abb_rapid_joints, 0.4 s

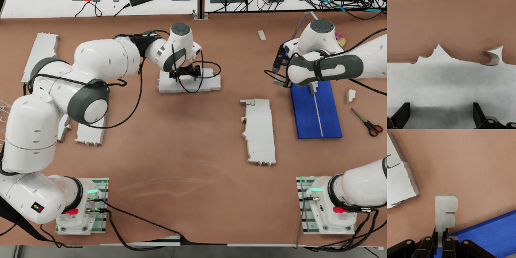R joints 4 9 13 -137 -7 145 -45, 472 -387 103, -2 -3 -100, 92 -40 0, 10. L joints -34 48 -5 -87 5 133 -45, 551 77 26, 1 0 -100, 4 -100 0, 88. Camera -64 18 1047, 33 2 -94, -1 -100 -2
T_ROB_R: MoveAbsJ [4.0,9.4,12.5,-137.4,-6.8,145.4,-45.4], vmax, fine, tool0;
T_ROB_R: g_MoveTo 9.9;
T_ROB_L: MoveAbsJ [-34.1,47.6,-5.3,-86.6,5.1,133.3,-45.1], vmax, fine, tool0;
T_ROB_L: g_MoveTo 88.2;

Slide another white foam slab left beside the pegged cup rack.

T_ROB_R: MoveAbsJ [0.3,-1.5,6.9,-150.1,-0.6,148.5,-22.0], vmax, fine, tool0;
T_ROB_R: g_MoveTo 0.5;
T_ROB_L: MoveAbsJ [-32.0,42.7,-5.9,-95.5,3.4,137.5,-46.5], vmax, fine, tool0;
